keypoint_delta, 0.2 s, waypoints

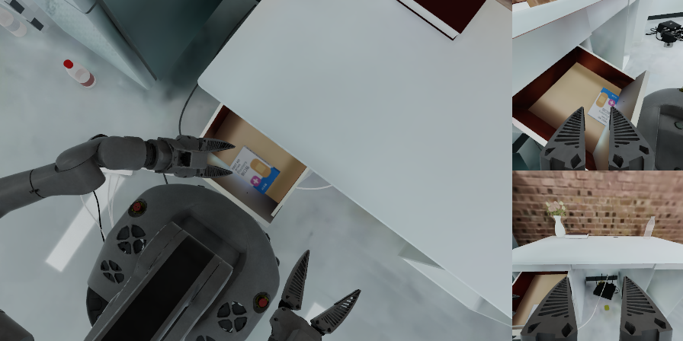R 159 849 -118, 57 35 74, 79 0 -61, 119. L -71 1053 154, 68 73 6, -10 18 -98, 60. Camera 890, 0 99 12, 100 0 0

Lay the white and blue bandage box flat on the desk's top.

R500500500504500497496500503 L525518507480509491497511476
